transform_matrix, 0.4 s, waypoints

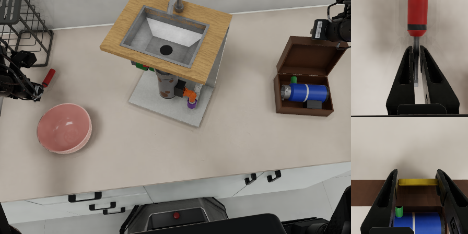R 519 -457 178, 61 -13 -78, -22 -98 0, 40. L 522 381 45, 40 -17 -90, -40 -92 0, 5. Camera 54 20 763, 41 -6 -91, -14 -99 0
right matrix: 0.758 -0.218 0.615 0.519 -0.172 -0.976 -0.134 -0.457 0.629 -0.004 -0.777 0.178; gripper: 0.040
left matrix: 0.827 -0.400 0.396 0.522 -0.363 -0.916 -0.170 0.381 0.430 -0.003 -0.903 0.045; gripper: 0.005

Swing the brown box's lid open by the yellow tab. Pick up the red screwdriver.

right matrix: 0.762 -0.226 0.607 0.533 -0.178 -0.974 -0.139 -0.460 0.622 -0.002 -0.783 0.172; gripper: 0.034
left gripper: 0.000
